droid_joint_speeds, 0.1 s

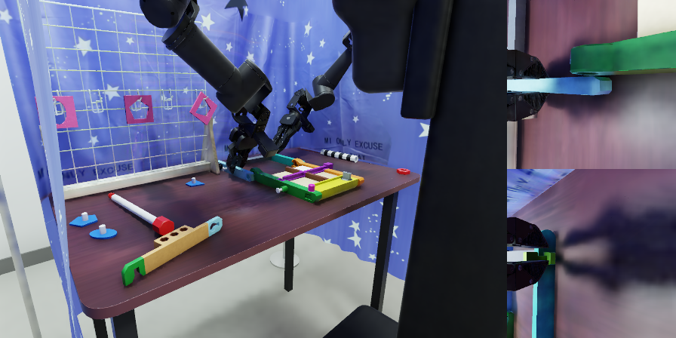R joints 101 -147 -50 -46 117 23 -50, 517 -180 39, 1 64 -77, -100 -1 -2, 17. L joints -85 28 -132 -107 -52 22 -54, 443 77 21, 51 -2 -86, 0 100 -3, 16. Camera -332 594 281, 76 -59 -27, -61 -79 -1

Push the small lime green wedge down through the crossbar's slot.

[-0.02, 0.00, 0.00, -0.03, 0.01, 0.01, -0.02, 1.00, 0.00, 0.00, 0.00, 0.00, 0.01, 0.01, -0.03, 1.00]
